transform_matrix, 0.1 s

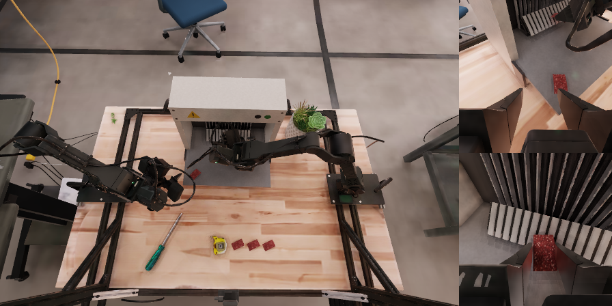R 167 6 113, 76 23 -62, 29 -96 0, 25. L 26 204 135, 59 -49 -64, -64 -77 0, 42. Camera -257 7 932, 41 0 -91, 1 -100 1
right matrix: 0.590 0.287 0.755 0.167 0.176 -0.958 0.226 0.006 0.788 0.000 -0.616 0.113; gripper: 0.025
left matrix: 0.496 -0.639 0.588 0.026 -0.409 -0.769 -0.491 0.204 0.766 0.003 -0.643 0.135; gripper: 0.042

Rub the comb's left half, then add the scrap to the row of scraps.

right matrix: 0.589 0.285 0.756 0.172 0.172 -0.959 0.227 0.011 0.789 -0.004 -0.614 0.106; gripper: 0.000
left matrix: 0.497 -0.638 0.588 0.026 -0.407 -0.770 -0.491 0.204 0.766 0.005 -0.643 0.136
